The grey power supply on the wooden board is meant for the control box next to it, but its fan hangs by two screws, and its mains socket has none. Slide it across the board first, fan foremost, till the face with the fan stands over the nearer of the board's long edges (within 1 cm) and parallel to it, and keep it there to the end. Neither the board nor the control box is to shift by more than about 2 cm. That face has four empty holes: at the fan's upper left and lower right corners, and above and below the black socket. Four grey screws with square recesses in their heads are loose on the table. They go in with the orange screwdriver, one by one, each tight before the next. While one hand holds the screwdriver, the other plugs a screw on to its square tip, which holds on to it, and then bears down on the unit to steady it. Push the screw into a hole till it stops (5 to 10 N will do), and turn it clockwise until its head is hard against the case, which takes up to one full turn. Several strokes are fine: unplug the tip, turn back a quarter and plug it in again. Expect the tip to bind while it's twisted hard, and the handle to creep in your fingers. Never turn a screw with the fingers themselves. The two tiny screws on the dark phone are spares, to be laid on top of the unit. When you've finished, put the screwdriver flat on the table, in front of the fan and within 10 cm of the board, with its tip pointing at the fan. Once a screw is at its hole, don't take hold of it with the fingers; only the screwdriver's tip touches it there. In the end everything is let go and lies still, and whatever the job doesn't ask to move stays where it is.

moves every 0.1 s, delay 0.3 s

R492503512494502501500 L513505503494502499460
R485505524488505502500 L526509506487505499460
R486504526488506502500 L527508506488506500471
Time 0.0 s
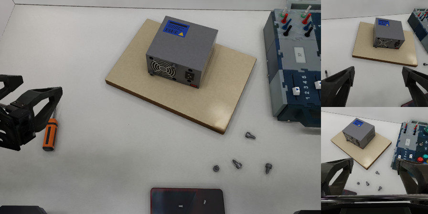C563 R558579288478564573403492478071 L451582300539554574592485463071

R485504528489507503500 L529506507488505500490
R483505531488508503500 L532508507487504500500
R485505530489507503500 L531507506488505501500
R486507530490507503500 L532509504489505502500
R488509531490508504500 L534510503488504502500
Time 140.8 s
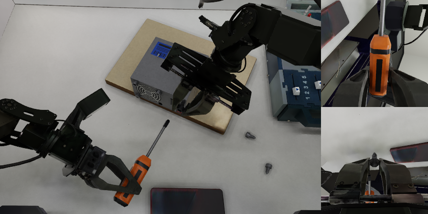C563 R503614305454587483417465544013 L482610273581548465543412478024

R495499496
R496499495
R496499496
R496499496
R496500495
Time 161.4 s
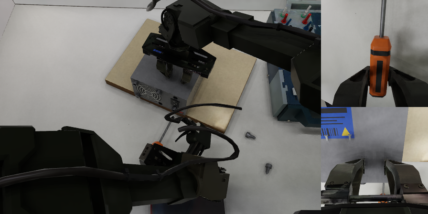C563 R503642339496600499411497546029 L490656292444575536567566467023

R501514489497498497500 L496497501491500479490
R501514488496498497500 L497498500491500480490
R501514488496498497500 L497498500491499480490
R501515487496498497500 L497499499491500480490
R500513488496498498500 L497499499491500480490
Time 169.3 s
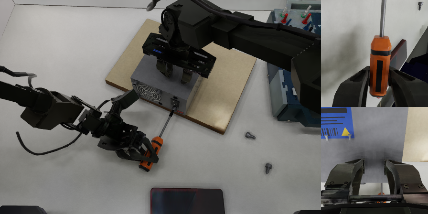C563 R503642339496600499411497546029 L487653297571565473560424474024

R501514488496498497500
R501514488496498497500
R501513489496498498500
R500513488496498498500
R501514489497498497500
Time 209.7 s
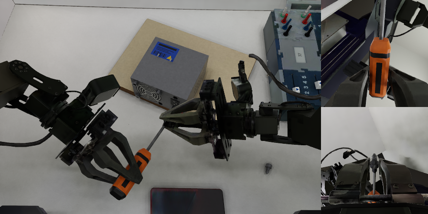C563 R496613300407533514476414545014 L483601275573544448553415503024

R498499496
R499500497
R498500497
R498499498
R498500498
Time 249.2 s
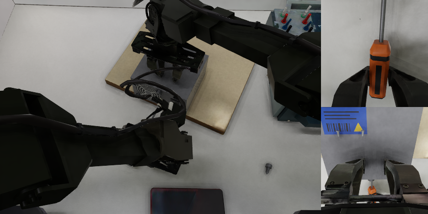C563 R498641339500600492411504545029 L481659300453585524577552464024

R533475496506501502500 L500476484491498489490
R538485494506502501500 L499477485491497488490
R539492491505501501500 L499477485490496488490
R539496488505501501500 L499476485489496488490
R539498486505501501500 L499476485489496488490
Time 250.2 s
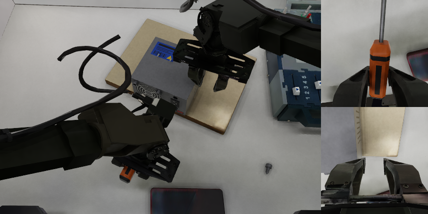C563 R522635328501600496410503543029 L481641288479598502589520458024

R532505478504501500500 L500477486489496488490
R531507476504500500500 L500477486489496488490
R531508475504500500500 L499477486489497488490
R530509474503500500500 L499478486489497488490
R529509473503500500500 L500478486489497488490
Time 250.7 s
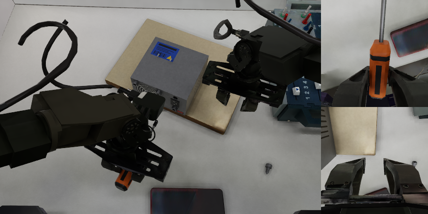C563 R536639317502600498410503543029 L481629282497599486591498459024

R527510472503501500500 L500477486489497488490
R526511471503501500500 L500478486488497488490
R525512470 L500477487488497488490
R524512470502500500500 L500478487488497488490
R521517474 L501477487488497488490
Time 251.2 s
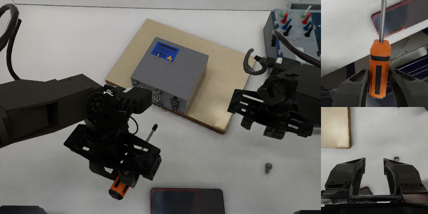C563 R548644305503600501409502542029 L481618277514595472590476463024

R515520480 L501478488489497488490
R512520485 L501481489490497489490
R509515489501500500500 L501486492492498491490
R507515494 L501488493493498492490
R505514498 L501489494494498493490
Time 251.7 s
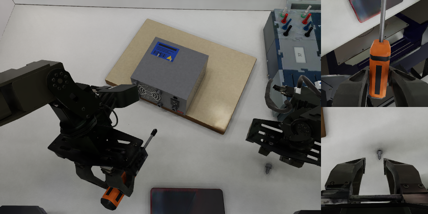C563 R556651293503600502409501541029 L480608272531586458585456471024

R504514499 L501491494494498494490
R503512500 L502492495494498494490
R503510499 L502493496495499494490
R503510499 L501493496495499495490
R503510499 L501494497495499495490
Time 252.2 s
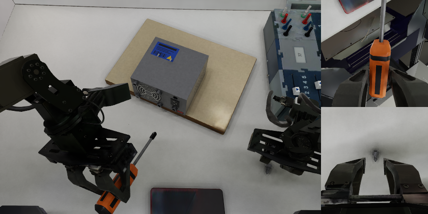C563 R557657291502600503408501539029 L479602269539579453581446476024

R503509499 L502494497495498495490
R503506499 L502497499496498496490
R503503498 L502499500497499497490
R503502499
R503501498
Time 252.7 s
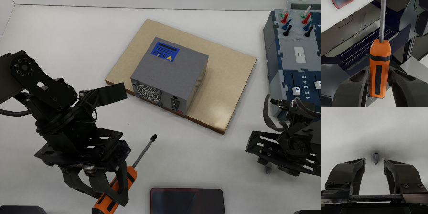C563 R557660292503600503408501539029 L479599268544574449578440480024

R503501499 L501501501
R503501498 L501501501
R503501498 L501502501
R503501498 L502502501
R503501498 L501502501
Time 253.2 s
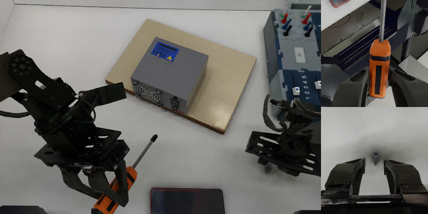C563 R557661292503600503408501539029 L479599268545573449577439480024

R503501498
R503501498
R502501499
L501501500
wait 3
R502506498
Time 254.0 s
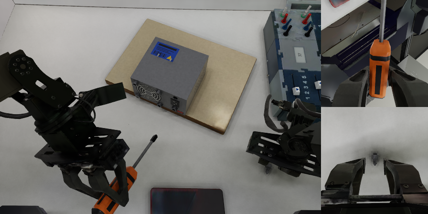C563 R558661292503600503408501540029 L479599268545572448576438481024

R502511498
R502514500
R501513501
R501511501
R501509501
R500509501
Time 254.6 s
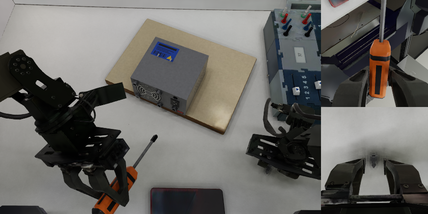C563 R558665291503600503409501541029 L479599268546572448576438482024

R500507501
R500506502
R500506503
R500504503
R500502502
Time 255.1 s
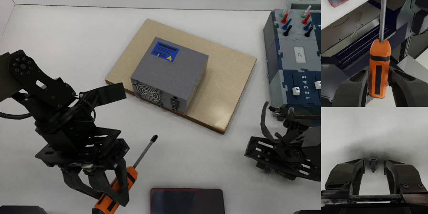C563 R559669291503600503409501541029 L479599268546572448576438482024

R499500502
R499500502
hold
R499501502
R499501502
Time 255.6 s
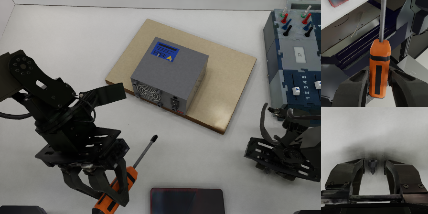C563 R559670291503600503409502540029 L479599268546572448576438482024

R499500502
hold
R499500502
R499501502
R499501502
R499501502
R499500502501500500471
R499500502501500500471
R500500501500500500484
R500500501500500500487
R500500501500500500487
R500500501500499500487
hold
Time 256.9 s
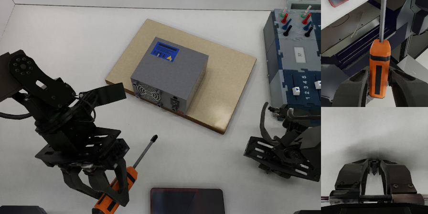C563 R558670292502600504409501541013 L479599268546572448576438482024

hold
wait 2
R498481501
R495460502500498501490
R481457507500494506490
R467464513501489510490
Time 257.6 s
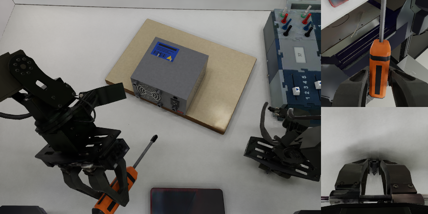C563 R559669292503600503409501540013 L479599268546572448576438482024

R458472515502487512490
R456476515502486513490
R469483512502491510490
R469482511503491510490
R464479512504489511490
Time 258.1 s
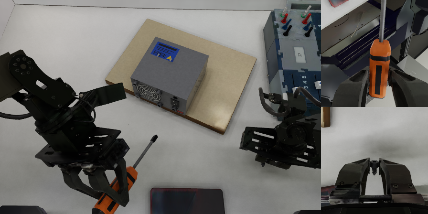C563 R550656293493600501404493528013 L479599268546572448576438482024

R470483510504491509490
R469481510504490510490
R464477511505488512490
R471480510511468508490
R482487506517450502490
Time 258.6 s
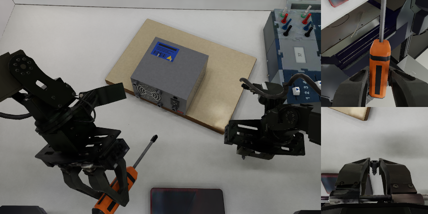C563 R538650296479598500403479513013 L479599268546572448576438482024

R491491505521441498490
R493493505522440497490
R493493505522439497490
R493493505522439497490
R494493506522439497490
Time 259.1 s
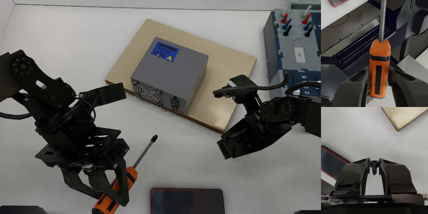C563 R533647297473596501417477448013 L479599268546572448576438482024

R494493505522439497490
R494493505521439497490
R494494505521439497490
R479485507517457504490
R465476507511474511490
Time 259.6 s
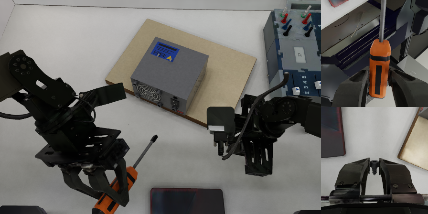C563 R534647298475597505501505400013 L479599268546572448576438482024

R457468508508484515490
R455465507508486516490
R456463506508486517490
R456461504508486517490
R457459504509487517490
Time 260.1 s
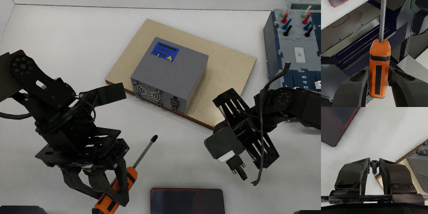C563 R525641301462592508551528418013 L479599268546572448576438482024

R457458503510487517490
R459457501510487517490
R460456499510488517490
R468465495507492513490
R477476493504495508490
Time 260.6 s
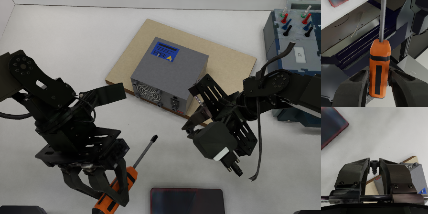C563 R508628303440580508558549435013 L479599268546572448576438482024

R483483492503497505490
R486486493503498504490
R488487494502499504490
R490490495501499503490
R492491496
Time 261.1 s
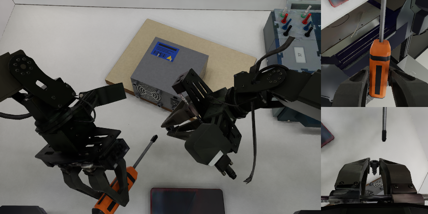C563 R499620301431572507557561444013 L479599268546572448576438482024

R493491495
R493492495
R493492495
R494492495
R494493494
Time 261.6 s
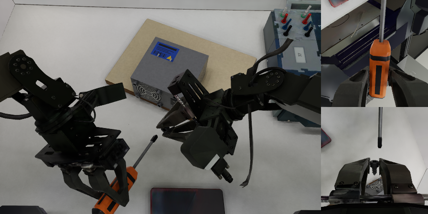C563 R497618300429570508556562445013 L479599268546572448576438482024

R494493494
R494494495
R495495495
R496495496
R496495496
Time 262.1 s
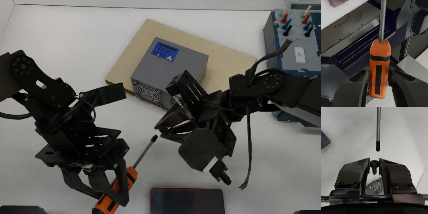C563 R497617299429570508556563446013 L479599268546572448576438482024

R496495496
R496495496
R496495496
R496495496
R497496497
R498497498
R499498500
R499498500
hold
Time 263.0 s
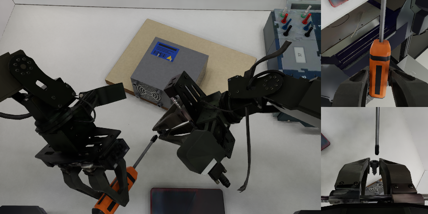C563 R496616298429570508556563446013 L479599268546572448576438482024

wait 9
R498498499501502500490
R496496496502503500490
R496497496502503500490
R499500497
R502504498
R502504499
R502504498
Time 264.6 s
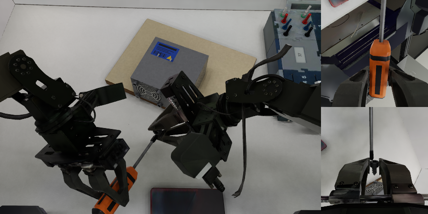C563 R494614297428569511553565445013 L479599268546572448576438482024

R502504498
R502504498
R502504498
R502504498
R502504498
R502504498
R502504498
R502504498
R501503499
R501502499
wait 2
R500501499
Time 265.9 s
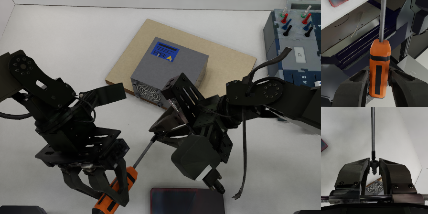C563 R495615297429569511553564445013 L479599268546572448576438482024

R500502498500501500490
R499501497
R499500497
R498499496
R498499497
R499499497
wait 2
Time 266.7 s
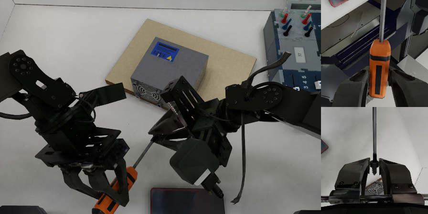C563 R494615295429569512553564444013 L479599268546572448576438482024

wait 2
R499500498500501500490
R498498497500502500490
R497498495
R496498493
R496498494
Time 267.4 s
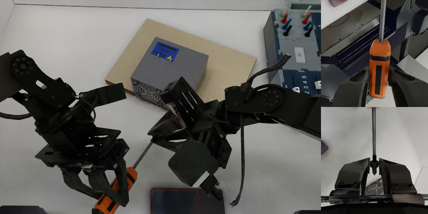C563 R494614295429569513552564444013 L479599268546572448576438482024

R498499498
R499499498
R499499498
R499499499
R499499499
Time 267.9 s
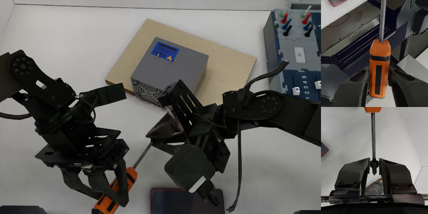C563 R493614294429569514552564443013 L479599268546572448576438482024

R499500498
R499499499
R499500498
R499499499
R499500498
R499499499
R499499498
R499499498500500500517
R498499498500500500517
R499499499500499500514
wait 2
R500499502
R500499502
R500499502
